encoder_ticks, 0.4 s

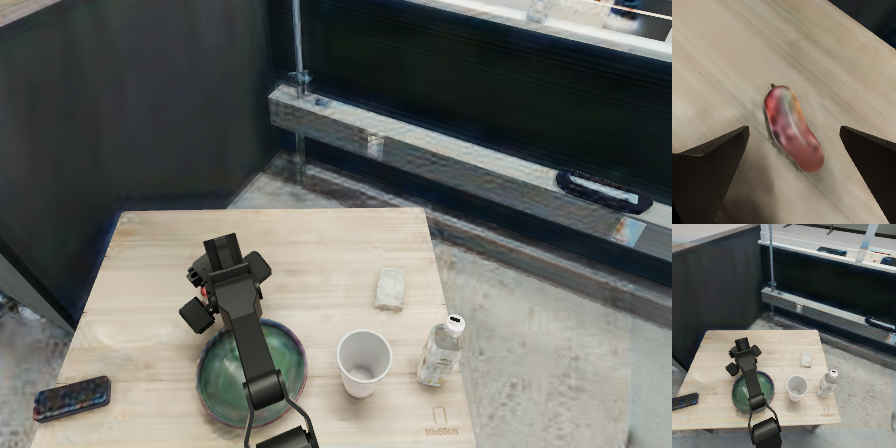R joints 19 145 129 -36 -8 -22, 593 225 57, 53 32 -78, 65 -75 13, 84. Camera 99 37 841, 65 -6 -76, -7 -100 3
2260,3696,3513,1638,1959,1796,84

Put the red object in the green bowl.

2261,3725,3534,1644,1961,1798,86
